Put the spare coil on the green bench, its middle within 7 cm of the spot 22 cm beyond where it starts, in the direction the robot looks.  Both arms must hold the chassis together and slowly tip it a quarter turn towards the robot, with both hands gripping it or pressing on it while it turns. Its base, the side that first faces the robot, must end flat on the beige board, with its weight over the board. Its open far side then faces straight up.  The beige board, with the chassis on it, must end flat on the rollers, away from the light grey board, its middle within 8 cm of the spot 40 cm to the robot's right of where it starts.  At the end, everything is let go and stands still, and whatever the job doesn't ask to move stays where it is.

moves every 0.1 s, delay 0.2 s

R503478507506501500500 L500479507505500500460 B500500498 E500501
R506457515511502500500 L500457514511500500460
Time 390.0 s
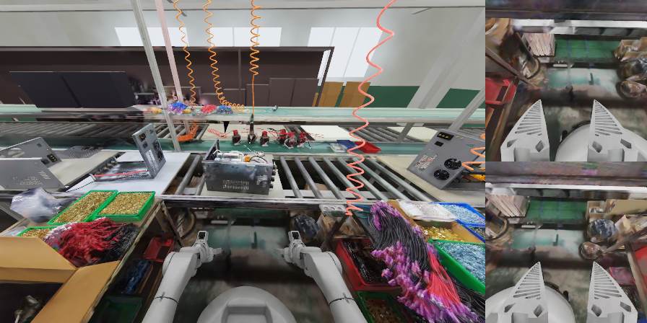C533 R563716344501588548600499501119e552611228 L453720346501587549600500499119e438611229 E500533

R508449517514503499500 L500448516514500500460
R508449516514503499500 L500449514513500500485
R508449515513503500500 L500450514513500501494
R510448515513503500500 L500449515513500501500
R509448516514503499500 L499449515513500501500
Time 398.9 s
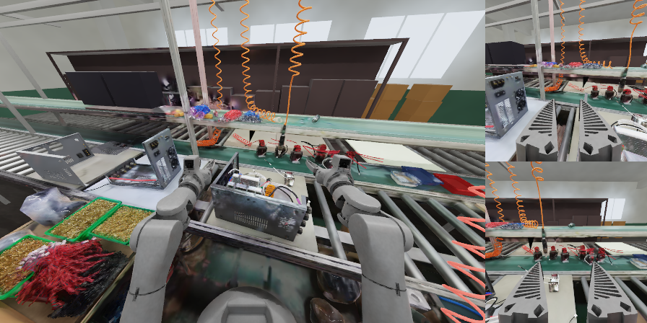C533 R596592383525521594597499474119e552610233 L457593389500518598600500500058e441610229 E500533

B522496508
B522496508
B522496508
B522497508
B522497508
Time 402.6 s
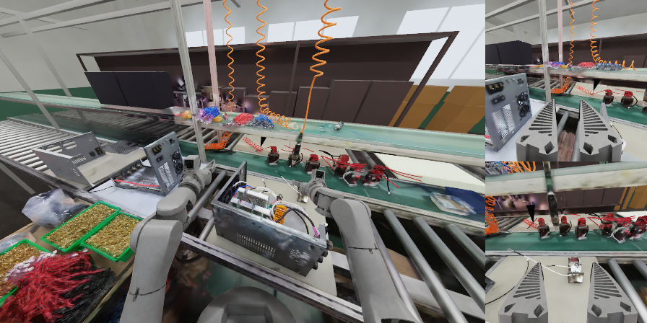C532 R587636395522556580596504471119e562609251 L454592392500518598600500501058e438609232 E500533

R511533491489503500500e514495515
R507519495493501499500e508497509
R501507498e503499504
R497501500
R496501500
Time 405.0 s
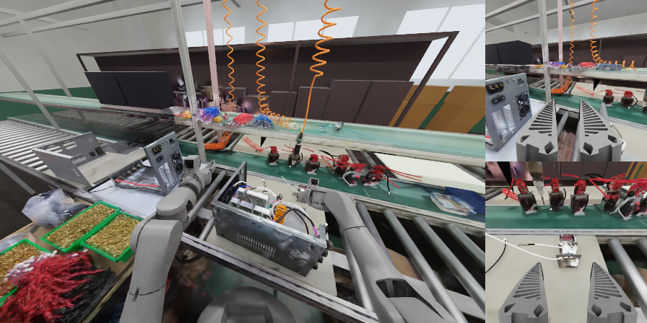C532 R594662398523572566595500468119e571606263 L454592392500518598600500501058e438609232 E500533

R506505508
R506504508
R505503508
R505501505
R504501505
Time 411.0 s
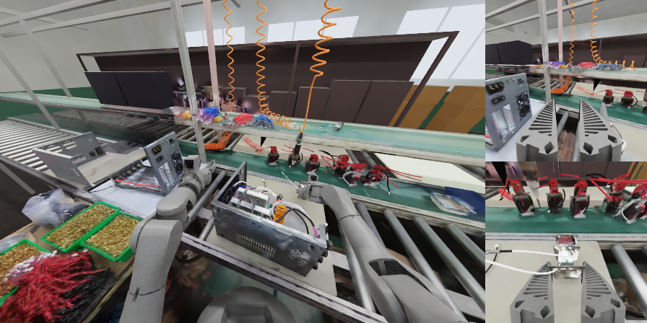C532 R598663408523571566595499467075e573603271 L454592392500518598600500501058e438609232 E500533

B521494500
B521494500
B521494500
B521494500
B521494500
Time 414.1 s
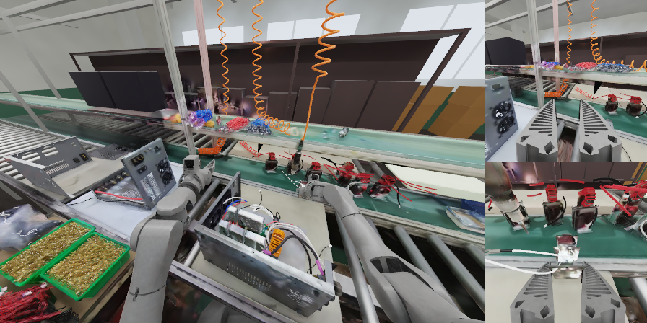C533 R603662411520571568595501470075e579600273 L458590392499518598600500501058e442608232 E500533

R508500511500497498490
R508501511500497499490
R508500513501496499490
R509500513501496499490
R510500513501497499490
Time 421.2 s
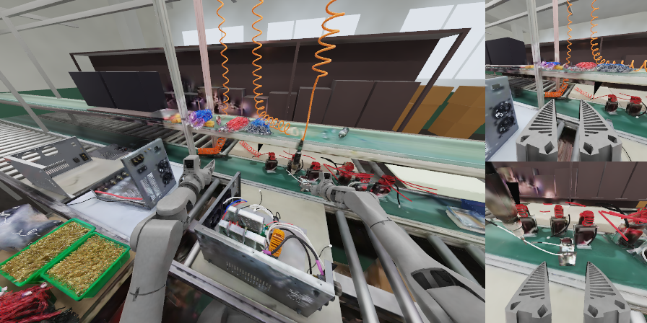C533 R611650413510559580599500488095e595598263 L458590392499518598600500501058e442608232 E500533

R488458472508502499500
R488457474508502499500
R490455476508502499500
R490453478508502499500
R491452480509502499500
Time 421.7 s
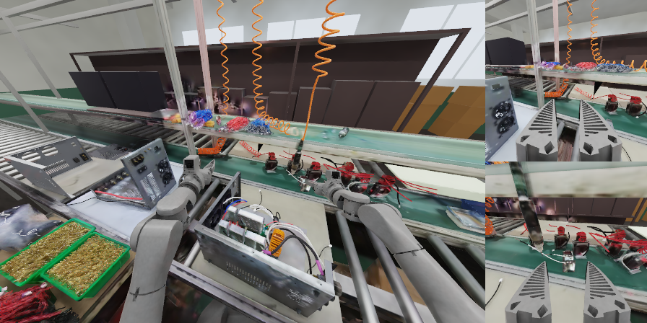C533 R606627399514545588599499485095e596601244 L458590392499518598600500501058e442608232 E500533

R491452480508502499500
R493451481509502499500
R492451481509502499500
R497471488505501500500
R501490496
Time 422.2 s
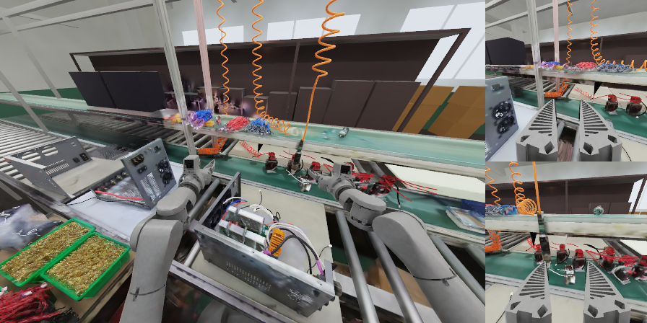C533 R602605391517532593598499482095e595602234 L458590392499518598600500501058e442608232 E500533

R502498499
R502499499
R502499499
hold
hold
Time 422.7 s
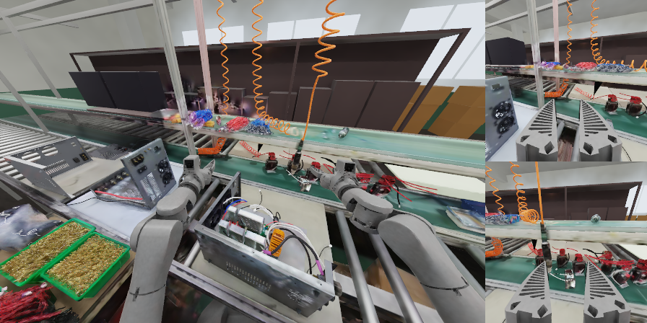C533 R601598388518528594598500481095e594602231 L458590392499518598600500501058e442608232 E500533

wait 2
B496500497
B492502494
B487503491
B483504490
B480505489
B479505489
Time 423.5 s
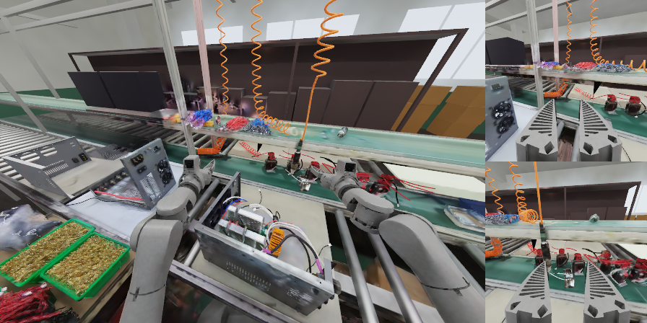C533 R602600389519528594598500481095e594604232 L458592394500518598600500500058e442610234 E500533

B479505488
B479505488
B479505488
B479505488
B478505489
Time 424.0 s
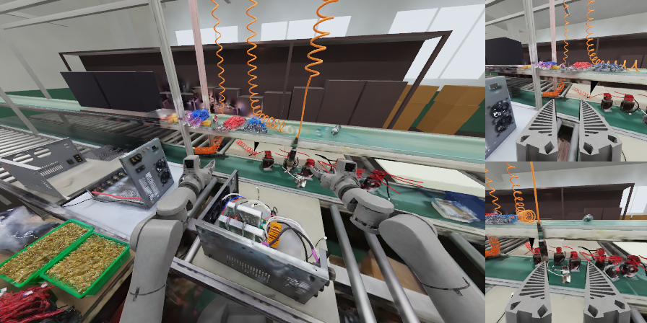C534 R604597384520528594598500480095e594601227 L460590390501518598600500499058e443607231 E500533

B478505489
B478505489
B478505489
B479505488
B479505488
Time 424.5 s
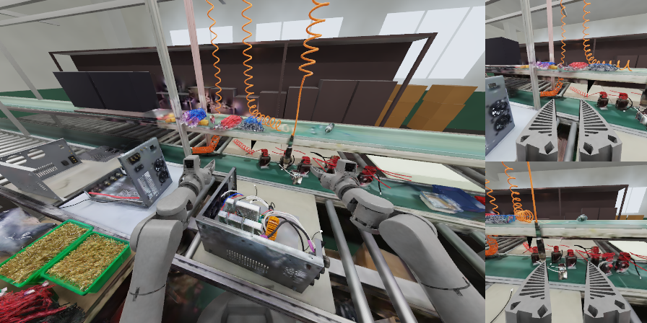C533 R601597384519528594598500480095e592601227 L457590390500518598600500500058e440607230 E500533

B479505488
B479505489
B479505489
B479506489
B479506488
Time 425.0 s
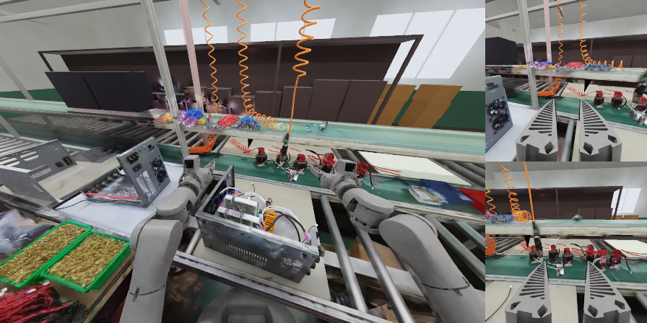C533 R602599385518528594598500481095e595604229 L459592390499518598600500501058e443610230 E500533

B479506488
B479506488
B479507488
B479507489
B479507489
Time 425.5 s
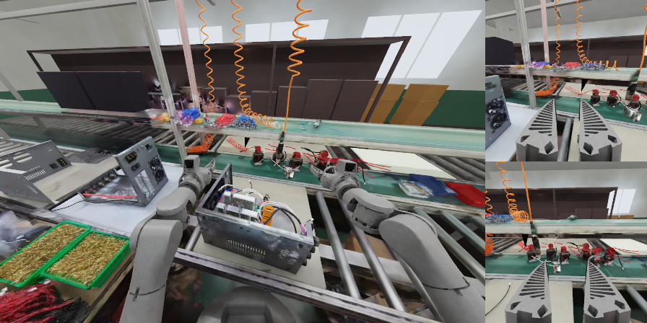C534 R600604382519528594598500480095e591608226 L456596388500518598600500500058e439614229 E500533

B479508489
B479508488
B479508488
B479508488
B479508489
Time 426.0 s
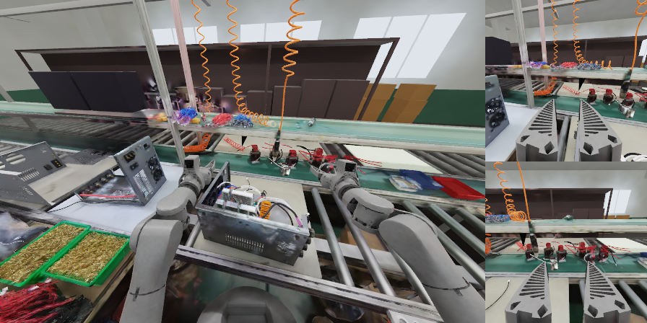C533 R603599385519528594598500480095e594603228 L459591391500518598600500500058e442609231 E500533

B479508489
B479508489
B479507488
B479507488
B480507488
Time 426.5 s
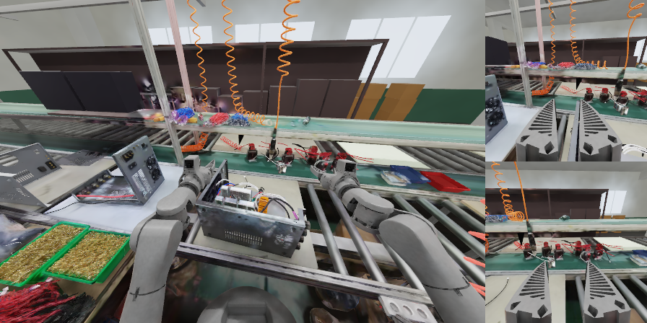C533 R601599386518528594598500481095e594604229 L457592390499518598600500501058e442609230 E500533

B480508489
B480508489
B479508489
B479508488
B479508488
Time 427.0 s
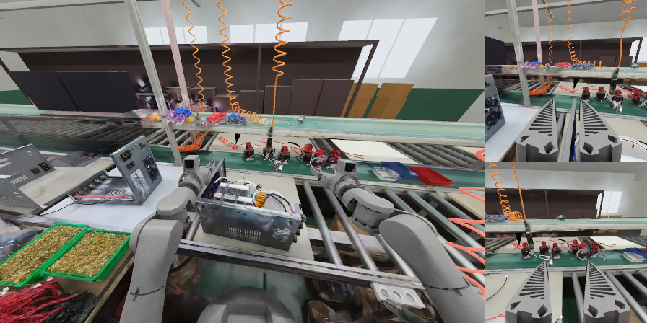C533 R604602388519528594598500481095e596606232 L460594393500518598600500500058e444612234 E500533

B479508488
B479508488
B479507489
B479507489
B479507489
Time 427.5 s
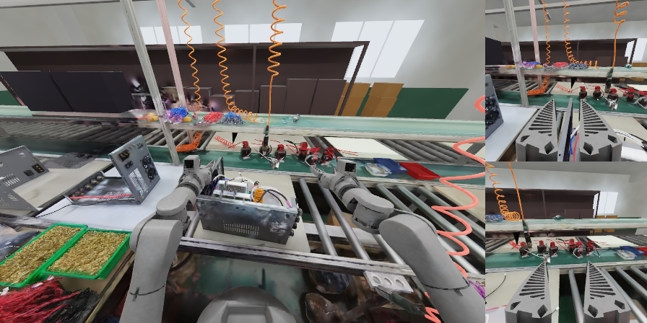C533 R600601385520528594598500479095e589605228 L456594392501518598600500499058e438611232 E500533

B479508488
B479508488
B479508488
B479508489
B479508489
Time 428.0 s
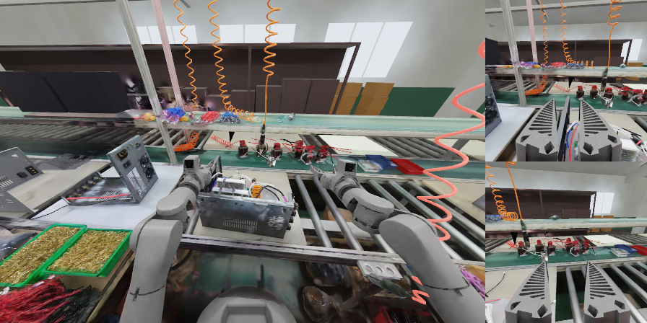C534 R602602383520528594598500479095e590606227 L458594391502518598600500498058e439612232 E500533

B479507488
B479507488
B479507488
B479508489
B479508489
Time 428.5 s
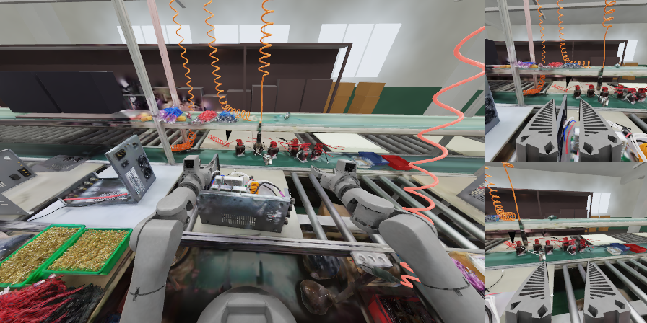C534 R596602383519528594598500480095e587606227 L453595390500518598600500500058e435612230 E500533

B479508489
B479508489
B479507488
B479507488
B479507488
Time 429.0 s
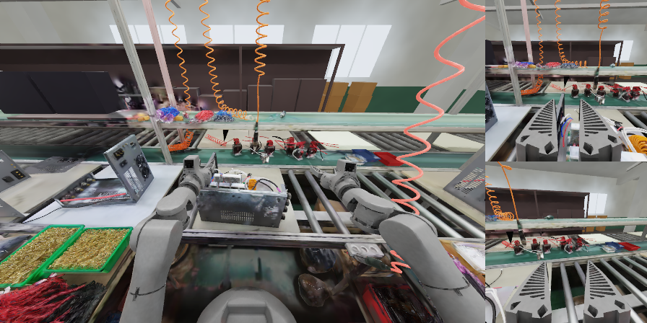C533 R601599392518528594598500481095e593603236 L457592397499518598600500501058e441609238 E500533

B479507489
B479508489
B479508489
B484506492
B488505495
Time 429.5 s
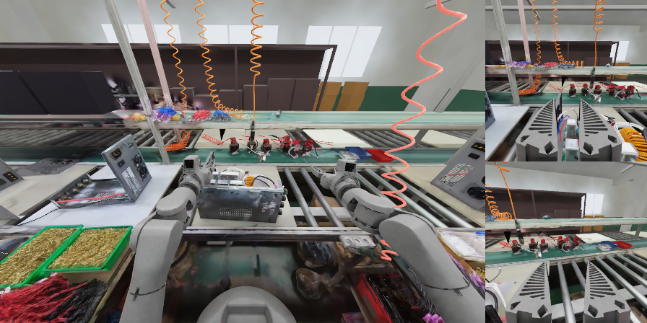C533 R602598386519528594598500480095e593602229 L458590391500518598600500500058e442608232 E500533

B493503497
hold
hold
hold
hold
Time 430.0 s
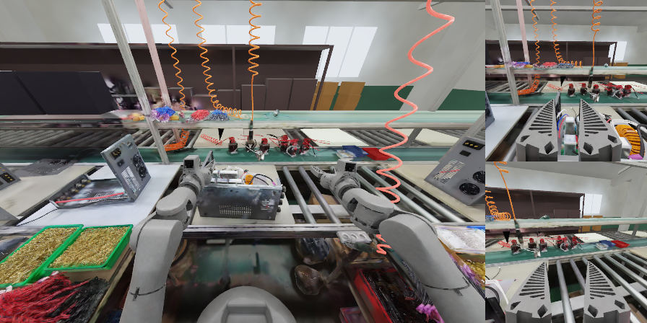C532 R603594391519528594598500481095e595599235 L460587397500518598600500500058e443605237 E500533

L501503504e500500504
L502511515498501501500e498501515
L502521529495502502500e495501532
L499529542492503503500e492499548
L496531552490503503500e490495560
L491528558490502503500e489489567
L485521560489501502500e489482570
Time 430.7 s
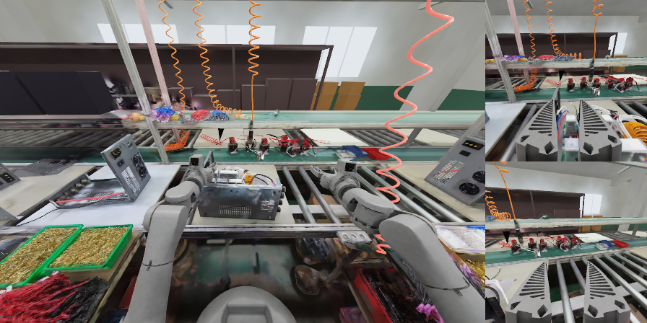C532 R603594391519528594598500481095e595599235 L459598409501527596600503498058e441604251 E500533

L480514557489501500500e489476569
L478504552490500499500e489471564
L478498544491499498500e489469556
L481492535492499498500e491470546
L485491525494499498500e493474534
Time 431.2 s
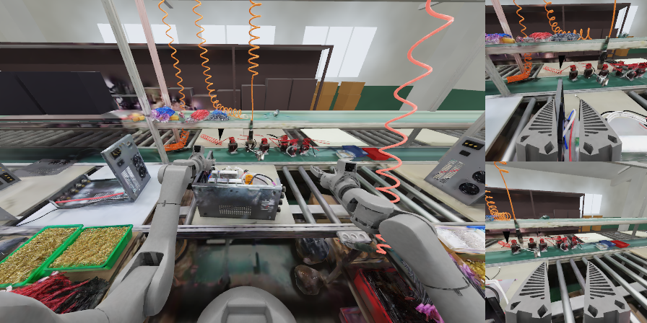C532 R603594391519528594598500481095e595599235 L451609435502545589600504496058e436595281 E500533

L491492515497499498500e496484520
L497496506e498493508
hold
hold
hold
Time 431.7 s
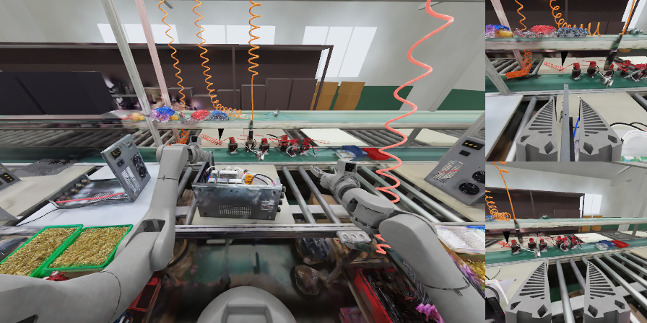C532 R603594391519528594598500481095e595599235 L446607444502551586600501497058e434586294 E500533

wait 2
R487505498499500500500e495502501
R455517492495498502500e484507504
R416524484492495503500e472511507
R393516476491492502500e463513509
R393500471494490501500e462511510
R412485473497491500500e467508509
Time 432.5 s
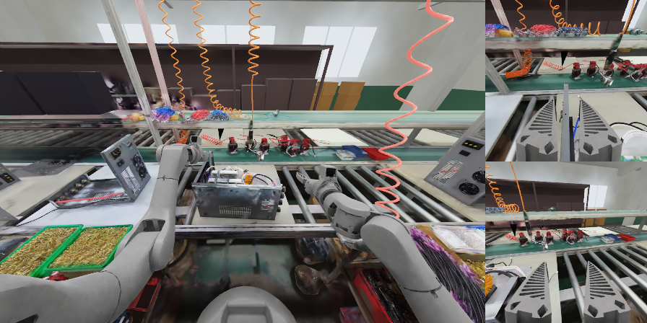C532 R580603386514537592599500485095e588601236 L446607444502552586600500497059e434586295 E500533

R445484481499494500500e478505507
R476489493e490502503
R494496499
R498499500
R498499500
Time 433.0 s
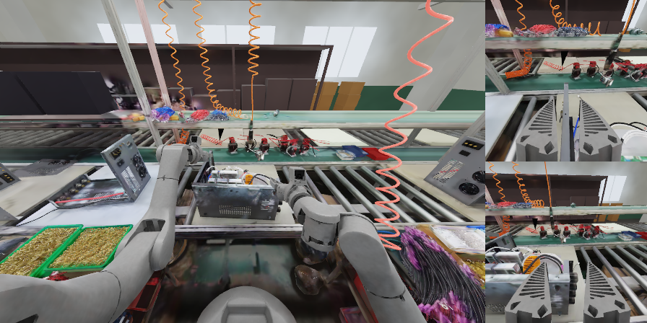C532 R550600377504542591600500495095e576605239 L446607444502552586600500497059e434586295 E500533

R498499500
R498499500
R498499500
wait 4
R500504504500500500460 L499503504
R500508509499500500460 L499507509499500500500
R502509512499501500475e485502505 L500506512498500500500
R502509512e481502504 L502505513
R501508506499500500500 L502501509
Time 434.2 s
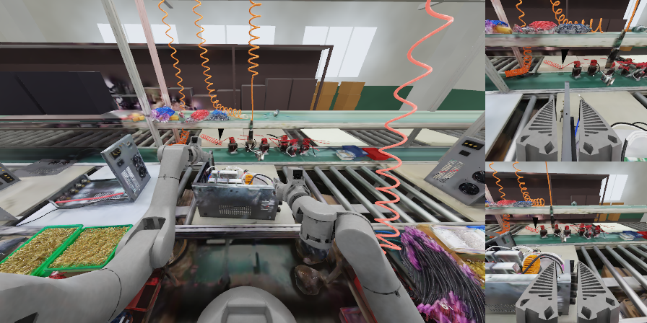C532 R549601378504542591600499496051e576605240 L445609445502553585600500497059e434585295 E500533

R501508506498500500500 L502502508500501501500
R503509509e490501507 L502504509
R503508510499501500500e490501506 L502504510499500500500
R504508509 L502504509
R503506508499500500500 L502501509
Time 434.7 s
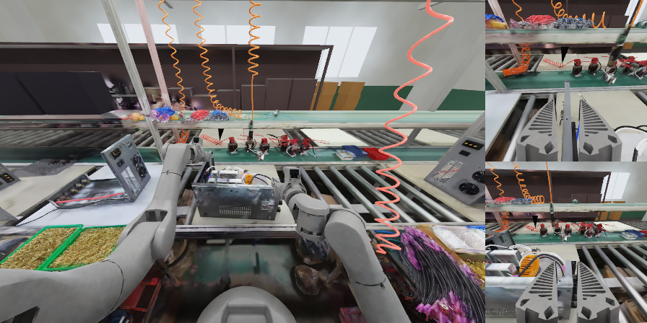C532 R549605383503543590600499496050e570605242 L445612450502555584600500497059e434582299 E500533

R502505507 L501503508
R503505506e495500503 L501503507
R504505506e494500502 L501503506
R504506505 L501502505
R505506505 L502502505500501501500
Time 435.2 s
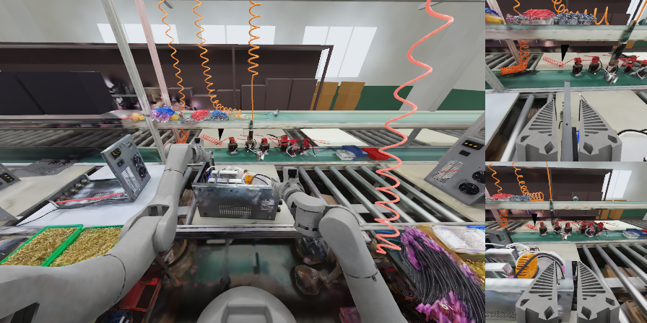C532 R549608386503545589600499497050e568605244 L445616453502556583600500497059e434579302 E500533

R504504505499501500500 L502501505
R504503504 L500500505
R504502503 L500499503
R504502503 L501500503
R504502503 L502500503
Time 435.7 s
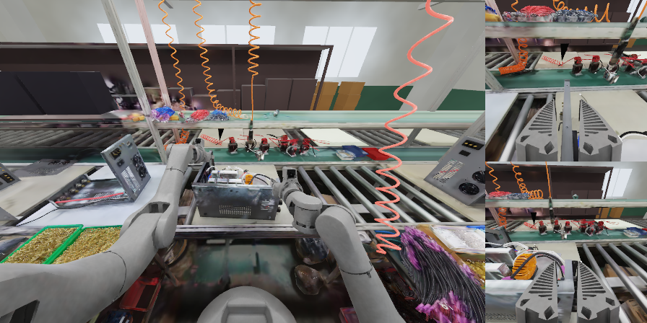C532 R549611388504546589600499496050e567606245 L445617455503556583600500497059e434578303 E500533

R504501503 L502501503
R504501503 L501500503
R504502503 L501500503
R504501503 L502500503
R503501503 L502500503
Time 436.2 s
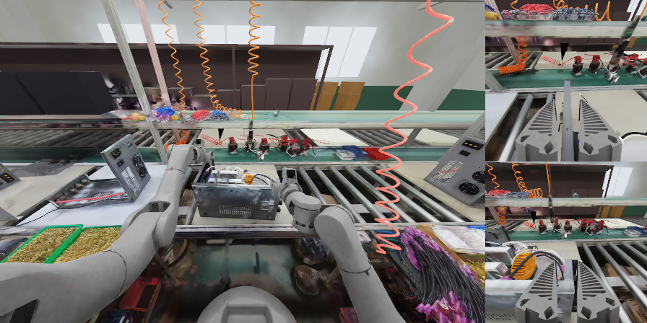C532 R549612389503546589600499496050e568606245 L445619456503556583600500497059e434578303 E500533

R503501503 L501500502
R502501503 L501499502
R502501503 L501500503
R501501503 L501500503
R502501502 L501500503
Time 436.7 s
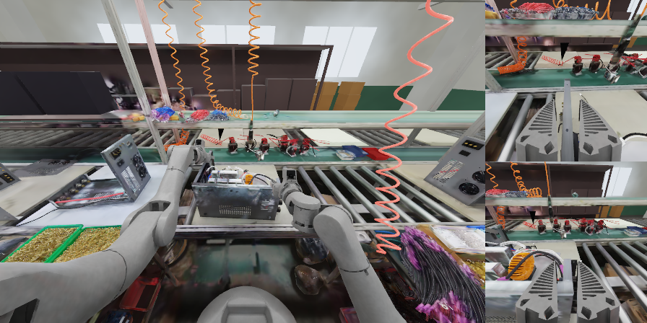C532 R550613390504546589600499496050e568606245 L445620457503556583600500497059e434577304 E500533

R502501502 L502500503
R502501502 L502500502
R502501502 L502499502
R501500502 L501499502
L501498502
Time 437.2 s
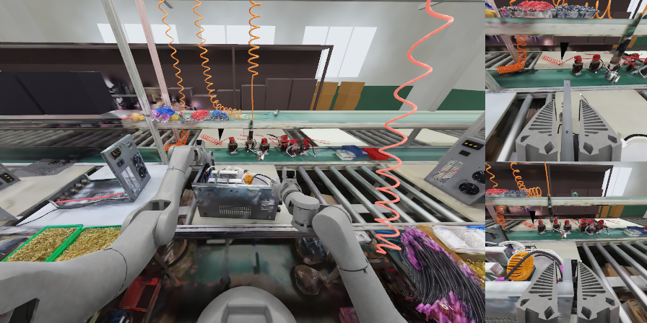C532 R550614391504546589600499496050e568605245 L446620457503556583600500497059e434577304 E500533

L501498501
R502499501 L501498501
hold
hold
hold
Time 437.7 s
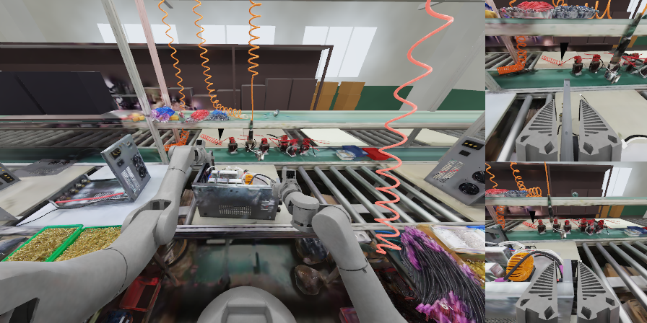C532 R550614391504546589600499496050e568605245 L446620458503556583600500497059e434577304 E500533

hold
R501500500500500500460 L500500500500500500460
R500500500500500500460 L500500500500500500460
R501500500500500500469 L500500500500500500461
R500500500500500500477 L498500500500499500475
R500500500500500500477 L498500500500499500475
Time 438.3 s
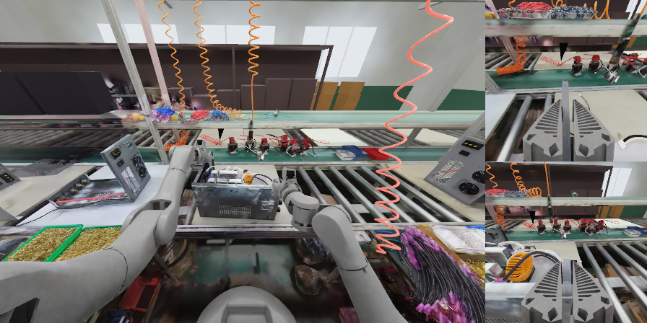C532 R550614391504546589600499496024e569605245 L446620458503556583600500496026e435577304 E500533

R500500500500500500477 L498500500500499500475
L498500500
hold
L498500499
L498500499
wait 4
R500494496502500500490 L498490496501500500490
R500489492503500500490 L498481492503500500490
R499482491505500500490 L498471492505500500490
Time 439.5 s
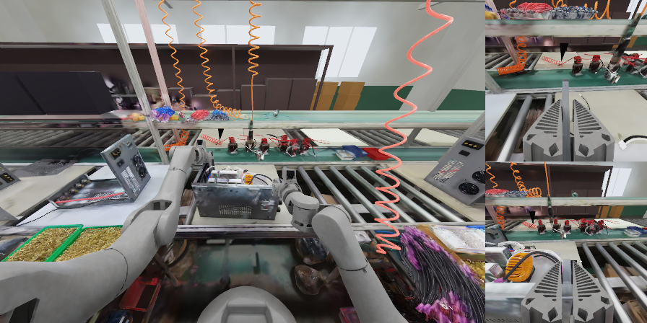C532 R550614391504546589600499496024e569605245 L446620457502556583600501497026e435577304 E500533

R499476492506501500490 L498463494506500499490
R499477499507501500490 L498464500507500499490
R500481504507500500490 L497469504507499499490
R501486505506500500490 L498477505506500500490
R501488508506500501490 L499477508506500500490
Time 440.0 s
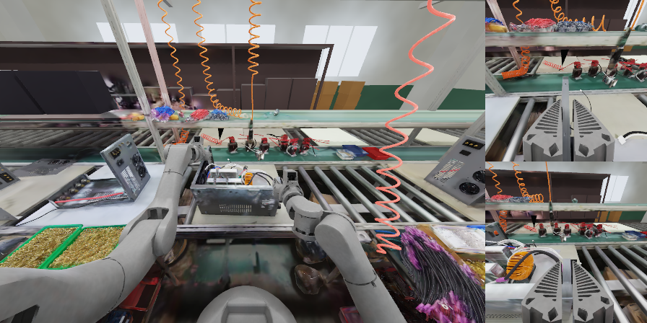C533 R549610387504541591600498496023e571605240 L445611453502551586600501497026e434581300 E500533

R500488512506500501490 L497475511507499499490
R500488511506500500490 L498476511507499499490
R500487513506500500490 L497477512506499500490
R500487515506500500490 L497477513506499500490
R500486517507499500490 L497475514507499499490
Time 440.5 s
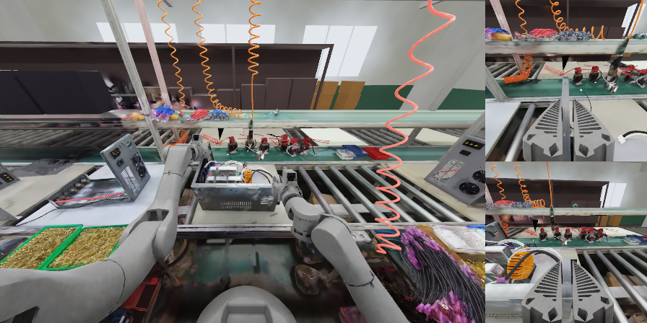C533 R549610391503535594600499497023e574605239 L444607456501546589600501498026e434582299 E500533

R501485512506500500490 L498477511506500499490
R501486512505500500490 L498477511505500500490
R500486515506500501490 L497476513506499500490
R501485518507500501490 L497473515507499500490
R501484514506500500490 L498475512506499499490
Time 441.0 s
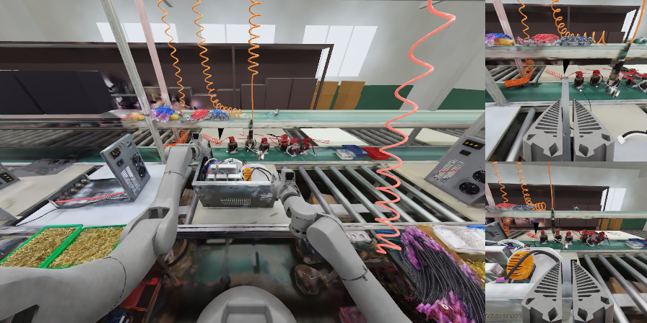C533 R549610397502531595600498498023e576605241 L443604460501542591600501499026e435581300 E500533

R500484514506500500490 L497475512506499499490
R500485516507499500490 L497474513507499500490
R500485518507499500490 L497473514507499500490
R500484514506500500490 L497475512506499500490
R500484514506500501490 L497474512507499500490
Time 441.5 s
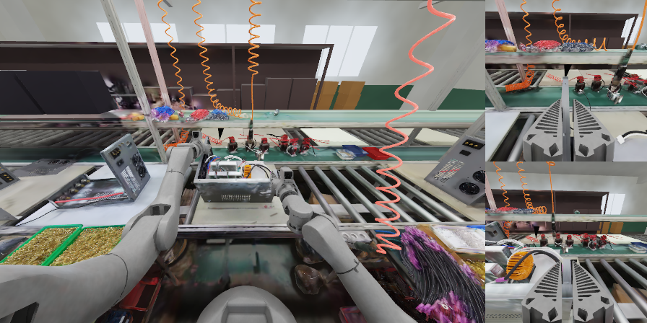C533 R549611403501525597600498499023e577605244 L442601465499537593600500500026e435580302 E500533

R499484516507499501490 L496472512508499500490
R499484517508499501490 L496471513508499500490
R499483511506500500490 L496475509506499500490
R500483511507500500490 L497473508507499500490
R499484514508499501490 L496470509508499500490
